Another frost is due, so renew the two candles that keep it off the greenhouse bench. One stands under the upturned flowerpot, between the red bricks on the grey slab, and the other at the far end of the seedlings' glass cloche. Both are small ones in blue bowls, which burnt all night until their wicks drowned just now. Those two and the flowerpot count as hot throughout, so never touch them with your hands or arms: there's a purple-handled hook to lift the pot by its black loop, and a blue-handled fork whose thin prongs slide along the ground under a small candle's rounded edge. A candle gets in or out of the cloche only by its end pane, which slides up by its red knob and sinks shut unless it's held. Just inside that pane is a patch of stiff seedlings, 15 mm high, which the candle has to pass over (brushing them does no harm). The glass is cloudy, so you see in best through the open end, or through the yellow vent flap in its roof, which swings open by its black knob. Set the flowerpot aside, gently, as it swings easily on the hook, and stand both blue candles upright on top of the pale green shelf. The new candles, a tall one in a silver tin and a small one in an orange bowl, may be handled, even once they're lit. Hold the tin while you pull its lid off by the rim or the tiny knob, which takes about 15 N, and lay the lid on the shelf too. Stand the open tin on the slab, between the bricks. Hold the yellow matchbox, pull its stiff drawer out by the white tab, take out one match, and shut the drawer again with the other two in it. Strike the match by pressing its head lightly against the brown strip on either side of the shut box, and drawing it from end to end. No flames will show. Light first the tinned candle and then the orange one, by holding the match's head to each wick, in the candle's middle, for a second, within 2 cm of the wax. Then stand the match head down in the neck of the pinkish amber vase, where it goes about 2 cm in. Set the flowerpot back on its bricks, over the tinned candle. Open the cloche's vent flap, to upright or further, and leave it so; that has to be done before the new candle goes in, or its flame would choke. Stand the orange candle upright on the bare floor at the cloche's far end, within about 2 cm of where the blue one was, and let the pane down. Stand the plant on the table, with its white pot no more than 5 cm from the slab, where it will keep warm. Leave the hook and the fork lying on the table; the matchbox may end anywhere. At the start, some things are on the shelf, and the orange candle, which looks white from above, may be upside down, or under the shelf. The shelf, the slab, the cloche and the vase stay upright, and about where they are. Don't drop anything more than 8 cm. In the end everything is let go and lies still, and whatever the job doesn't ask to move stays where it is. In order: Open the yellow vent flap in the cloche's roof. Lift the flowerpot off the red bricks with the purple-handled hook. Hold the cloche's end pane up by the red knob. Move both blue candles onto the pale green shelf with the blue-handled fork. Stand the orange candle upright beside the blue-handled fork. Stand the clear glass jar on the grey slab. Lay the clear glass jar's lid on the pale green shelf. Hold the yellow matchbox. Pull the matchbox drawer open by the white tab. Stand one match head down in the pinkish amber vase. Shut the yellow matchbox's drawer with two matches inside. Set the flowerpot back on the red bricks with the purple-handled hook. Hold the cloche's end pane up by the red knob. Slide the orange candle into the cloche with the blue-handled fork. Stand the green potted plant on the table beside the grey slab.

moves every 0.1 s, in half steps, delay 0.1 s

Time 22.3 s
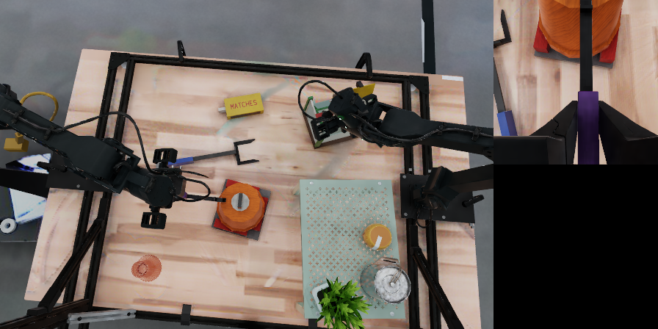C576 R556725343473577558409501458034 L460713281546589494488500401013

L508506501
L507506499500498500490
L507506499
L503504500
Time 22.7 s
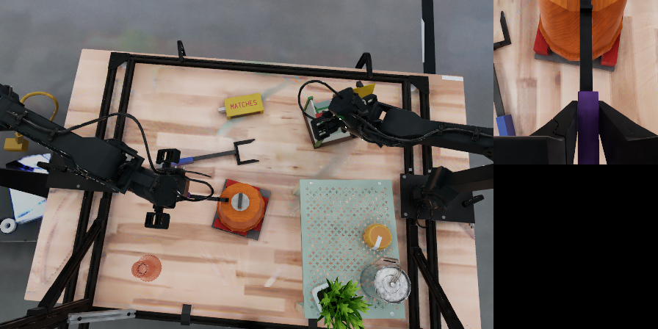C576 R556725343473577558409501458034 L461715281546589495488500401013

hold
hold
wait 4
L514498499
L527500498
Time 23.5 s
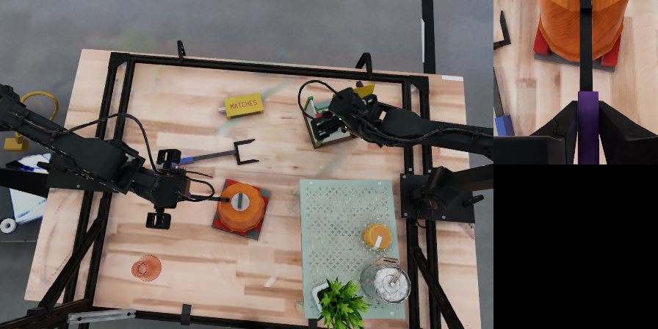C576 R556725343473577558409501458034 L462715281546589495489500401013

L537496495
L537498495
L536498494
L535498495
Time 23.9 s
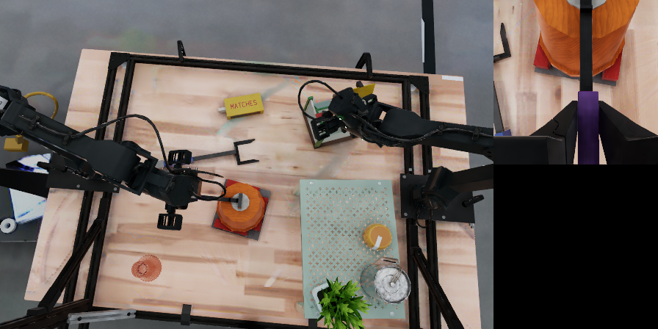C576 R556725343473577558409501458034 L469715280546589495489500401013

L520490496
L506484498
L500476500
L502470499
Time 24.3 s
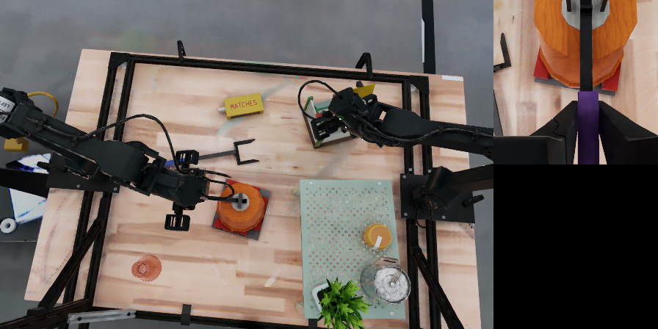C576 R556725343473577558409501458034 L472713280546589495489500401013

L500466497499504498490
L499466496499508498490
L501468492502512499490
L501472489502514499490
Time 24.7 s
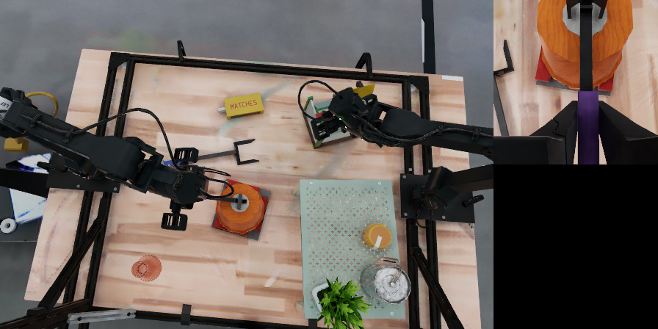C576 R556725343473577558409501458034 L472707279545589493485500401013

L500480484500518500490
L500486482500520500490
L499492477500522500490
L498496476500524497490
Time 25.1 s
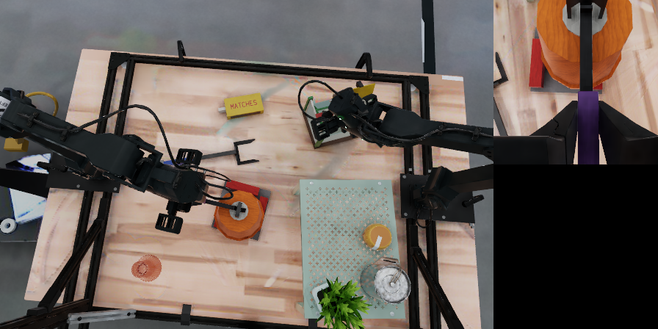C576 R556725343473577558409501458034 L472703276544589487472500404013

L497500471499524498490
L497500468500524500490
L497498468500524500490
L497498468500522500490
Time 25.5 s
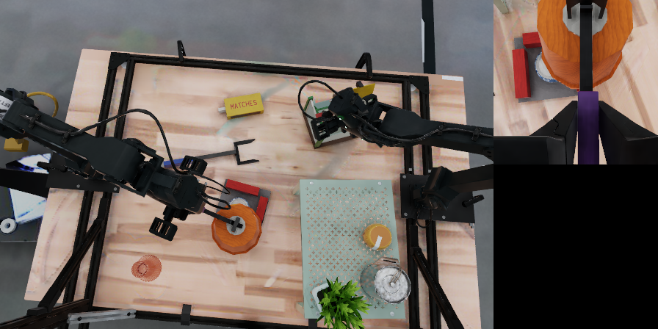C576 R556725343473577558409501458034 L471704270541589480456500410013

L496500467499524498490
L498502466499524498490
L499504464500524500490
L499506464502522499490
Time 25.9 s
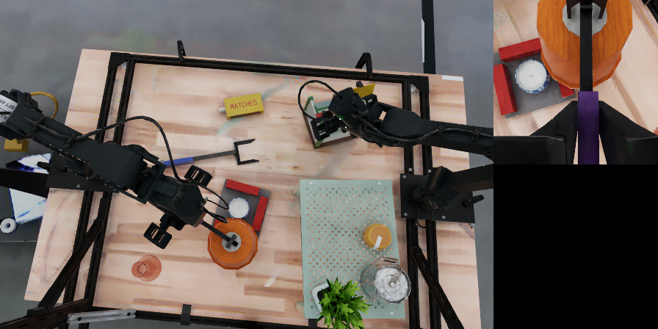C576 R556725343473577558409501458034 L471704264537589473442499418013

L499510464502522499490
L501516463500522500490
L502520467499520498490
L503520472499518498490
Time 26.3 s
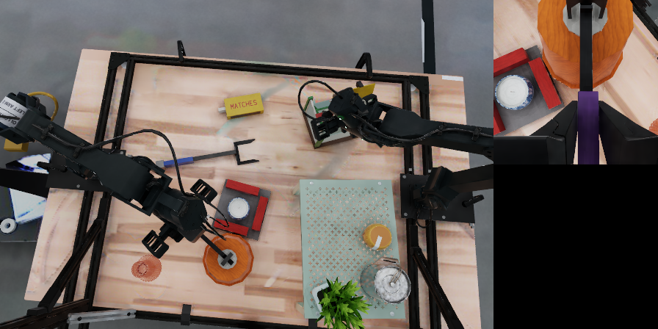C576 R556725343473577558409501458034 L470708257533589468431499427013

L502516480500512500490
L500514484500508500490
L501512489499506498490
L500512490500506500490
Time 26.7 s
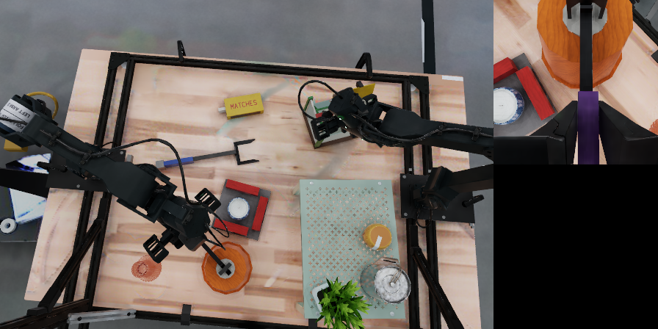C576 R556725343473577558409501458034 L470711254531589466427499432013

L501510492
L502508493499504498490
L501508494
L502506496500504500490
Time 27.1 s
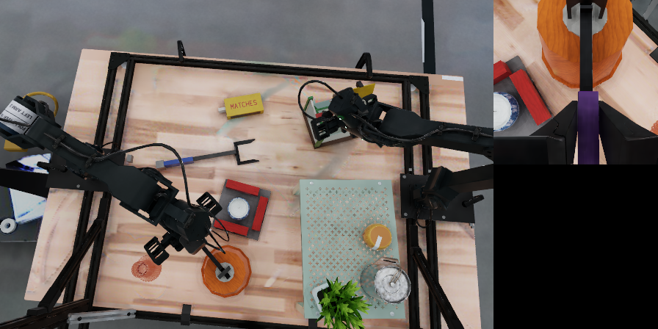C576 R556725343473577558409501458034 L471713253530588465425499434013

L502506496
L502506496
hold
hold
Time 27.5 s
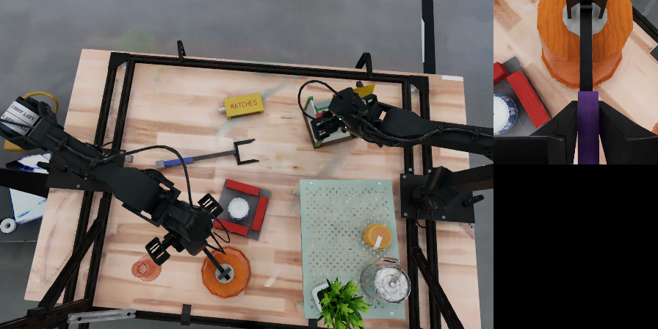C576 R556725343473577558409501458034 L471714253529589465424499435013

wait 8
L500512500
L500526500
L500528500
L500522500
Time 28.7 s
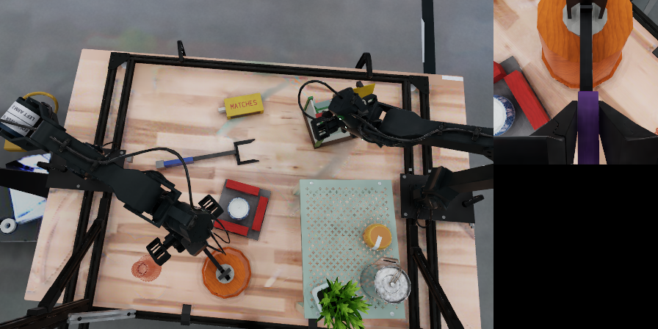C576 R556725343473577558409501458034 L471717253530589464424499435013

L500522500
L501528502
L486520517
L471510531
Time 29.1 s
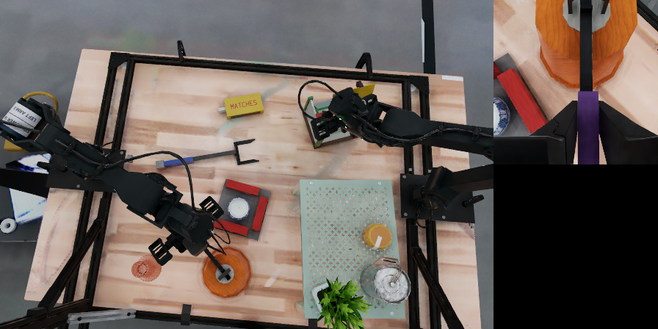C576 R556725343473577558409501458034 L470722253530588464424499435013

L461504540
L458502540500504500490
L444512526500514500490
L432520509502522499490
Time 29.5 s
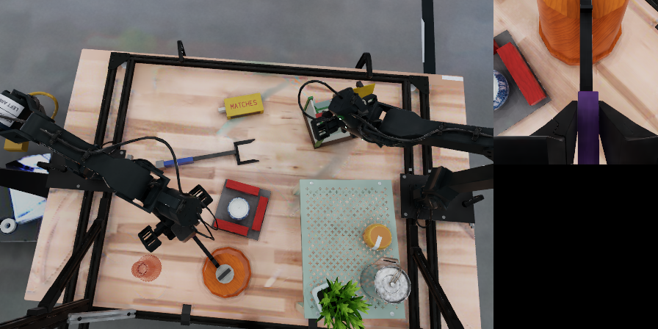C576 R556725343473577558409501458034 L463722260529588463423499436013

L444520502503520500490
L464538501501514502490
L476558499500510500490
L475570495500510500490
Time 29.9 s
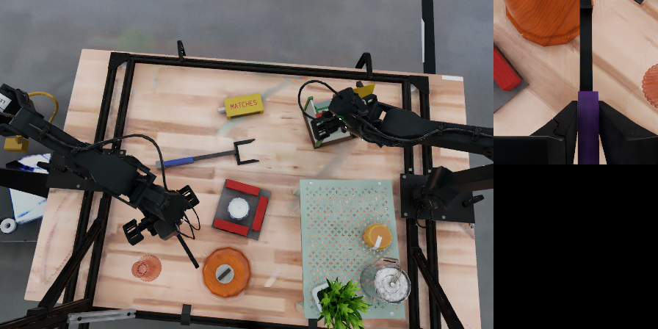C576 R556725343473577558409501458034 L453730261524588460415499447013

L479568494501508502490
L483564496
L486554496500504500490
L492538496
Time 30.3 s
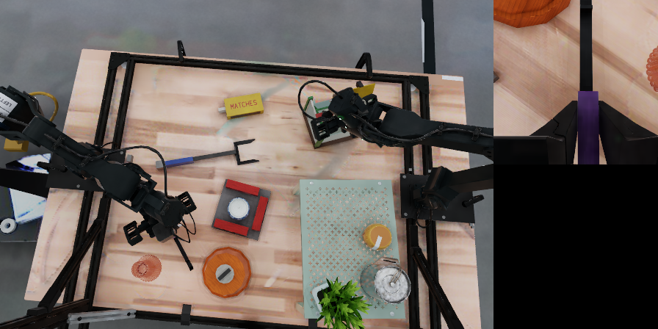C576 R556725343473577558409501458034 L449740260523588459413499450013

L496530498
L497528500
L497526500
L498522501
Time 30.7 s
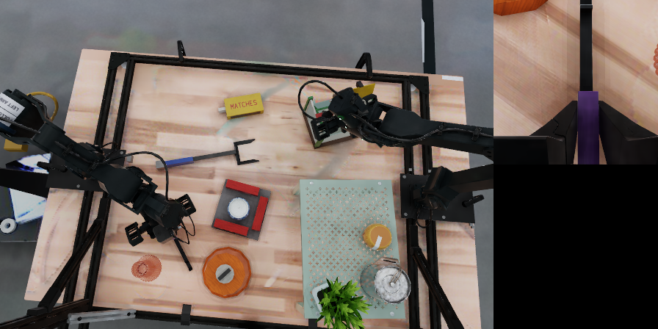C576 R556725343473577558409501458034 L449746260523588459413500451013

L498518501
L498514501
L498512501
L498512501
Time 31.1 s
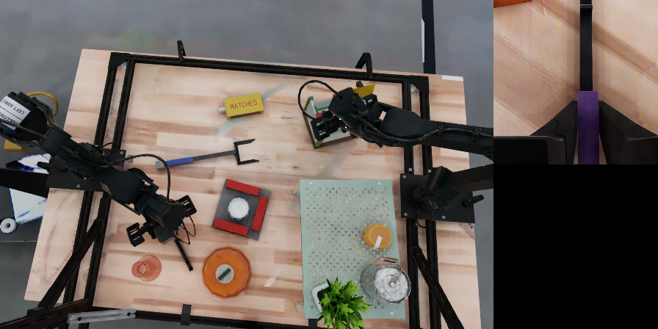C576 R556725343473577558409501458034 L448750260523588459413500451013

L498512501
L498512501
L498508501
L498506501
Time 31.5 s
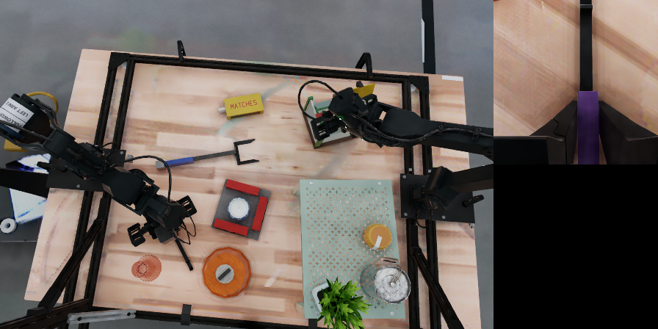C576 R556725343473577558409501458034 L448751260523588459413500451013

L498504501
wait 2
L497502503
hold
L498502501501502502524
L497502500501502502524
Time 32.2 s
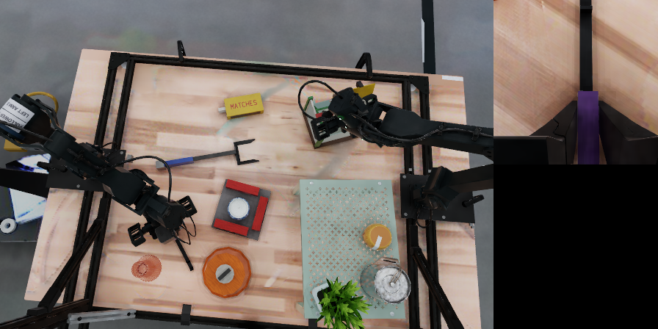C576 R556725343473577558409501458034 L448752260523588459413500451014

L500500500500500500520
hold
hold
hold
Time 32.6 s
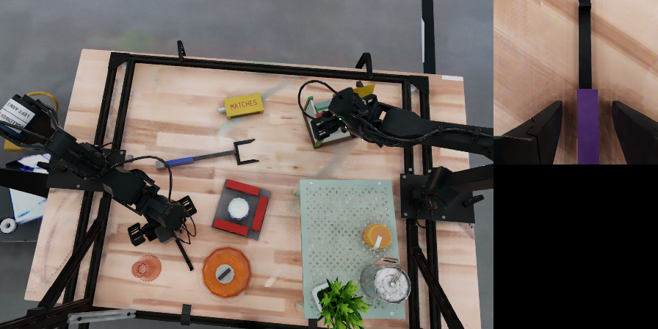C576 R556725343473577558409501458034 L448752260522588459413499451036

hold
L495478509
L490456519
L488442533500494500500
L487444544500488500500
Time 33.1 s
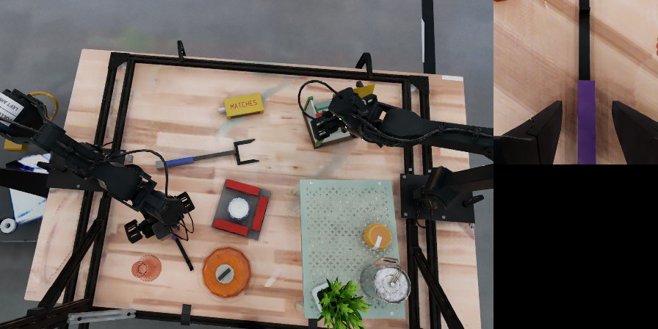C576 R556725343473577558409501458034 L447746262522588459413499451036

L498462551499474498500
L503482554499466498500
L506494555500460497500
L505496553500460497500
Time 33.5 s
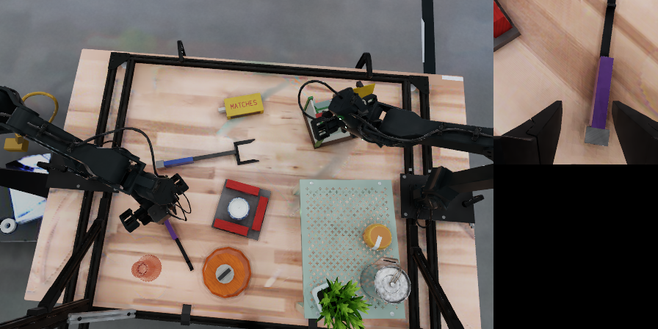C576 R556725343473577558409501458034 L447739272530588463423500436036

L506498552497462497500
L508500553497462497500
L504500551499462498500
L504498551499460498500
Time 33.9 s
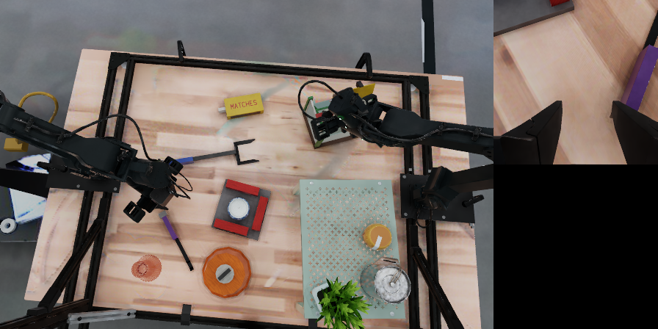C576 R556725343473577558409501458034 L448739283542587474446501416036

L503500554499460498500
L502500553497460497500
L502500553500460497500
L502502553499460498500
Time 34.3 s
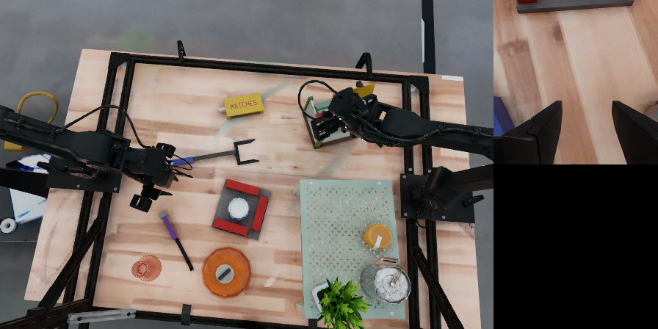C576 R556725343473577558409501458034 L449739292549586484468501405036

L503502554499462498500
L502504553499464498500
L502502534500476497500
L503504529500480497500
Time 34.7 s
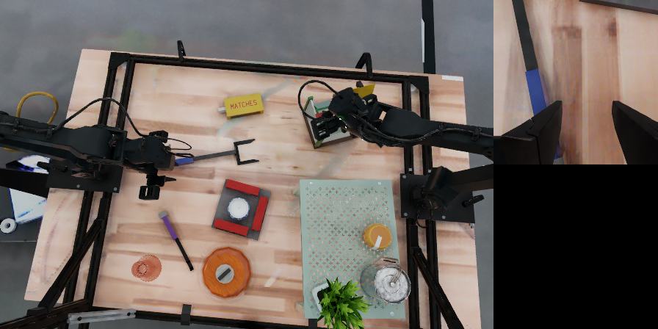C576 R556725343473577558409501458034 L450739303552585498495501400036

L504504527500480497500
L502506527499482498500
L501504523499484498500
L500502516500490500500
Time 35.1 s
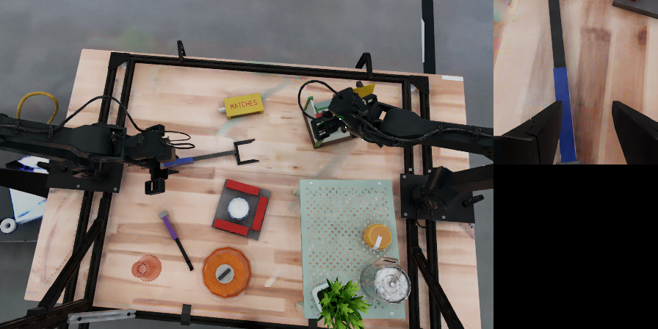C576 R556725343473577558409501458034 L450740307554584504506501400036

L502504512500492500500
L502504512500492500500
L502504512500492500500
L500504510500492500500
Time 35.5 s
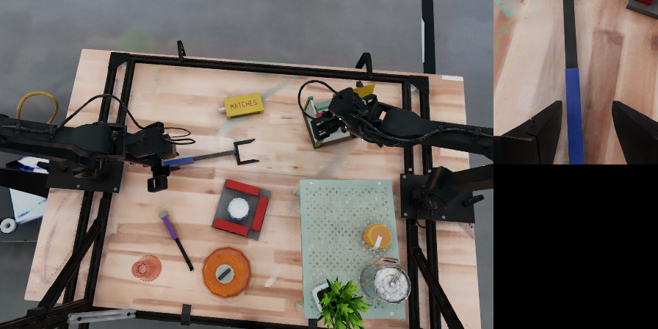C576 R556725343473577558409501458034 L451740309553584506511500401036

L500504510500494500500
L500504510500494500500
L502502506
hold
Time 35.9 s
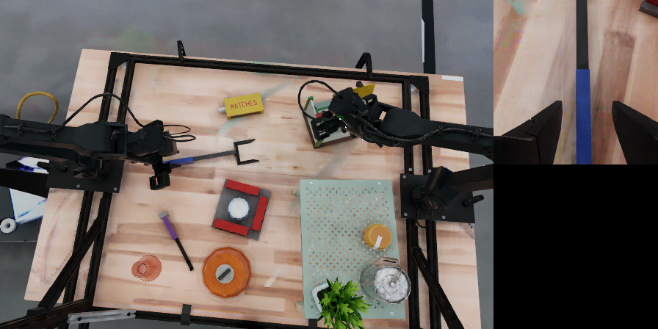C576 R556725343473577558409501458034 L451741311553584509516500401036

hold
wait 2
L507514502
L511528504
L510522502
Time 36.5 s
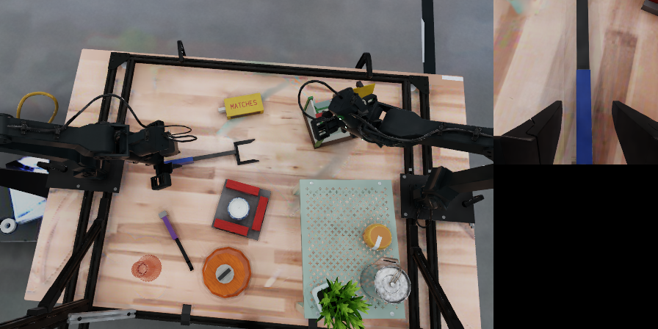C576 R556725343473577558409501458034 L452743312553584509516500401036

L508518501
L508520501
L510520502
L506514501
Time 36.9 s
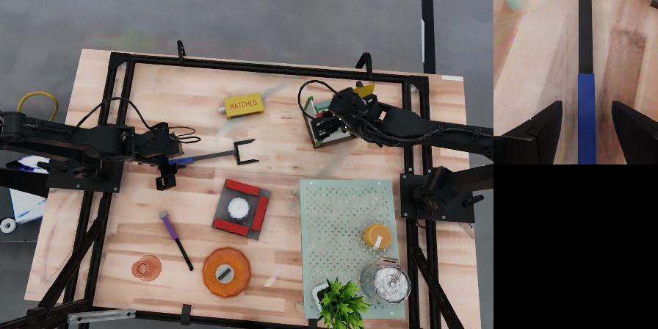C576 R556725343473577558409501458034 L454747312553584509517501401036

L503512500
L503512500
L504512502
L504508502
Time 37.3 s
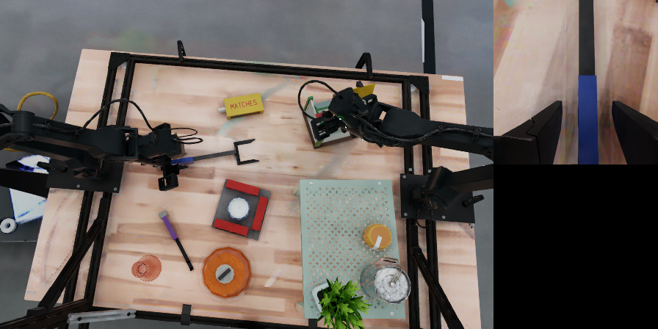C576 R556725343473577558409501458034 L455749312553584509517501401036

L503510500
L503510500
L503508500
L502504499
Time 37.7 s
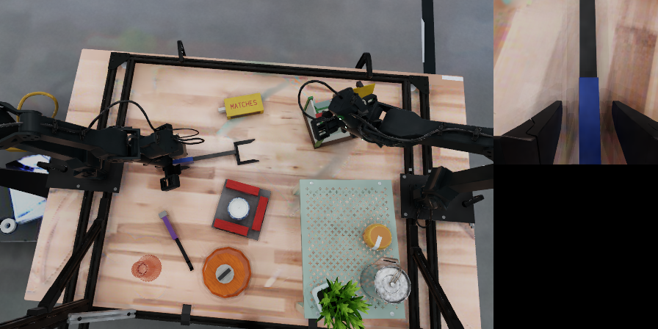C576 R556725343473577558409501458034 L456751312553584509517501401036

hold
hold
hold
hold
R500500500500500500474 L500500500500500500464
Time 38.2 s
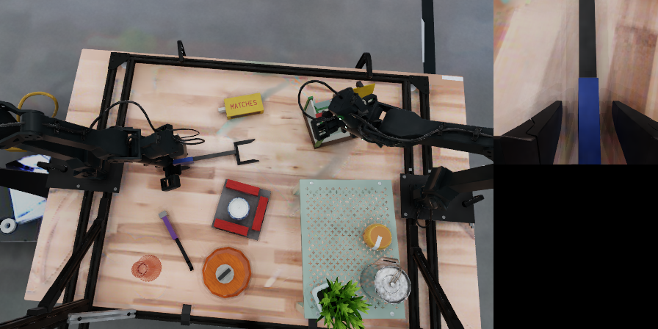C576 R556725343473577558409501458034 L456751312553584509517501401036

R500500500500500500474 L500500500500500500464
R500500500500500500484 L500500500500500500477
R501500502500500500492 L500500500500500500488
R500498500500500500492 L500500500500500500488
